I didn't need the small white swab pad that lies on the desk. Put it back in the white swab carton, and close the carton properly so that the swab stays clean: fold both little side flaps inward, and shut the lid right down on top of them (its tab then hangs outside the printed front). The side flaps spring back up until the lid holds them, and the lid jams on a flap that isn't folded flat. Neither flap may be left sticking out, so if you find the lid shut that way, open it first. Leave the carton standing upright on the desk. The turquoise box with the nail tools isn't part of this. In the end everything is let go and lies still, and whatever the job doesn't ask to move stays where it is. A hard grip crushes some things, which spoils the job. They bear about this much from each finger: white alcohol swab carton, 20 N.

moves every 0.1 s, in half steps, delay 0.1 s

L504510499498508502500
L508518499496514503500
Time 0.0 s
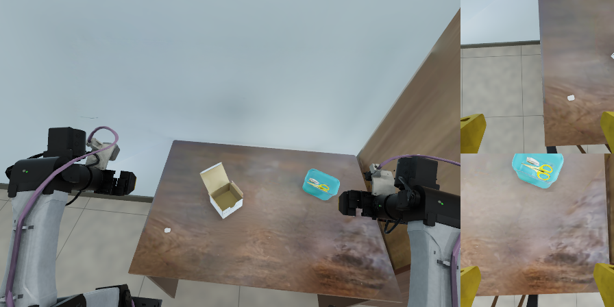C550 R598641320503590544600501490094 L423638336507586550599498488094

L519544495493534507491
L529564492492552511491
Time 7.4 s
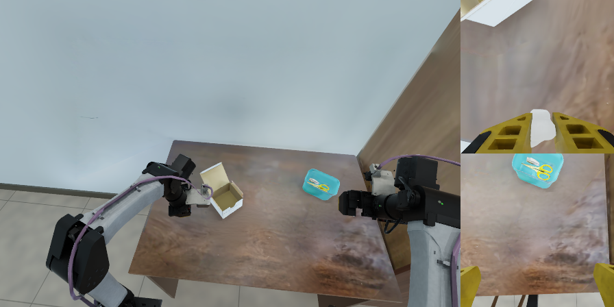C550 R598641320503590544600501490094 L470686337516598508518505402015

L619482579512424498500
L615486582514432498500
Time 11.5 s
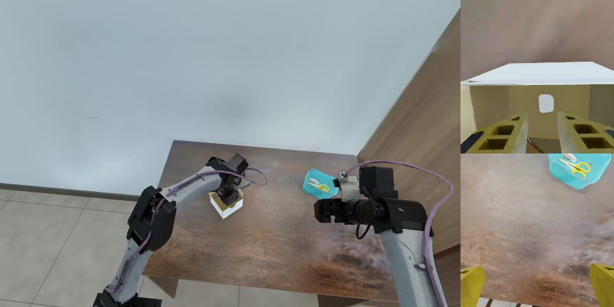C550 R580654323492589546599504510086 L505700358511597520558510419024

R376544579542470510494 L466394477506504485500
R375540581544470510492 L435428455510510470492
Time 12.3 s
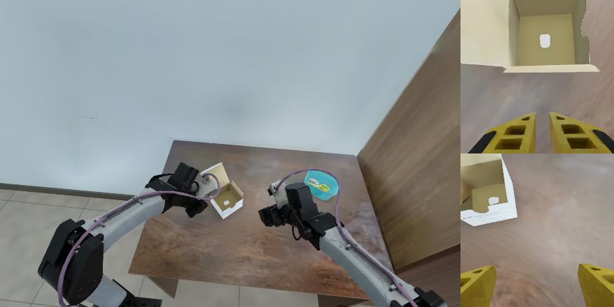C550 R539681340466574557588503548067 L482690343545584530557499418009

R391518581536476513500 L515490506552528415500
R411510580528484512500 L531474518550526428493
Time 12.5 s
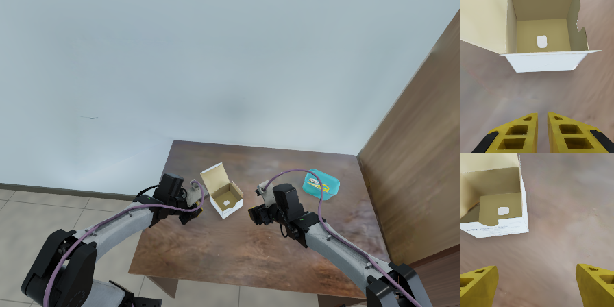C550 R531687344460571559584502555064 L479695341559573534555494417007

R425500578524490511500 L542458526548524440493
R437486578522494511500 L554444536540520458500
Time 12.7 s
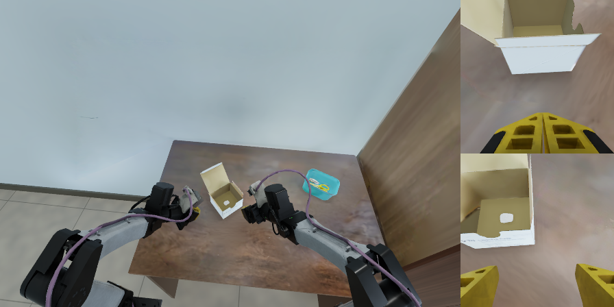C550 R525692349458569559582501557064 L479697341570561537552493415000

R444482573520496509500 L549450533528516472500
R456484555515498508500 L537458521519510481500
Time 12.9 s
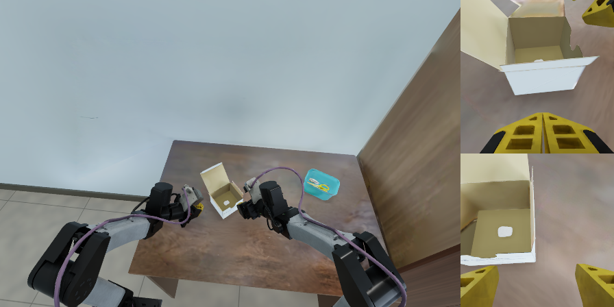C550 R522693354456567560581500558064 L482696344576552540549495413000

R465486540511498506500 L533466515514508486500
R476484526511498504500 L524470511510508488500
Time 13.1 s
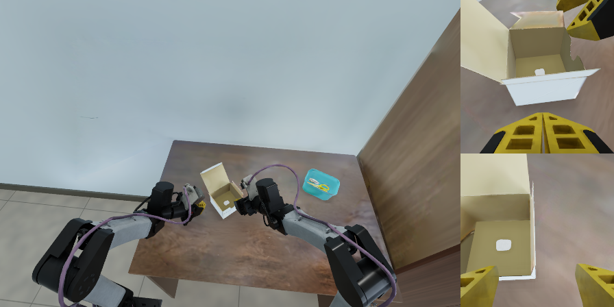C550 R519694357455565561581500559064 L484694345578548540547496412000

R481480521509498505500 L517474508509506491500
R482480517509498503500 L513476506507506493500
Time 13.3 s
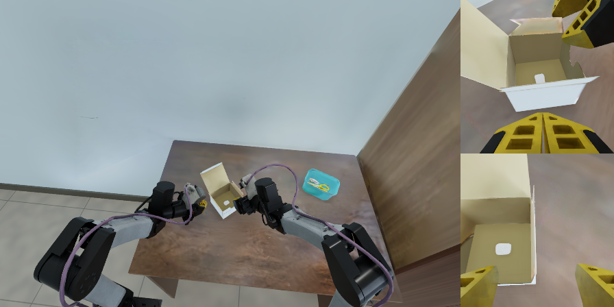C550 R518694358455565562581500559064 L485694346579547540547497412000

R484482515507498503500 L513478504507506493500
R484482515507498503500 L512478502507506493500
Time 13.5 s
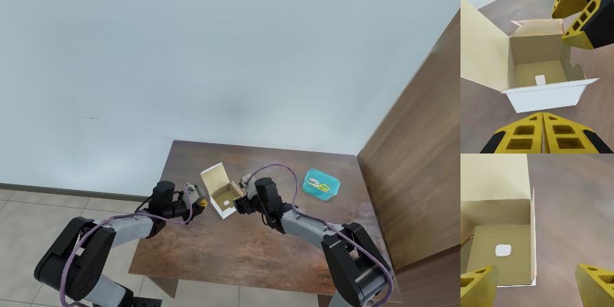C550 R518694358455564562581500559064 L485694346579547541547497412000

R484484515507498503500 L512480502507506493500
R488486512507498503500 L510482502505506493500
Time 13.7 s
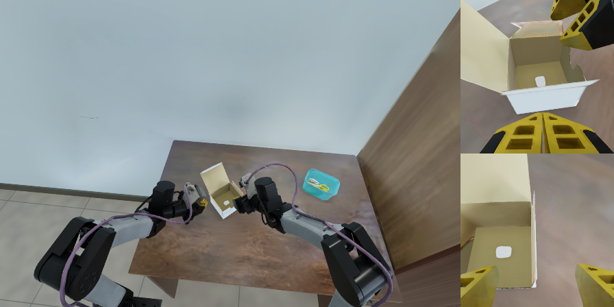C550 R518693359455564562581500559064 L485693346579546541547497412000

R493490507 L509486503503504495500
R496496503 L504492501
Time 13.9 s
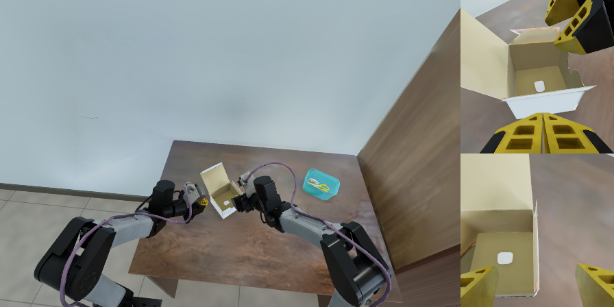C550 R517692360454562563581500559064 L486691347580544540546498411000

hold
L500504498
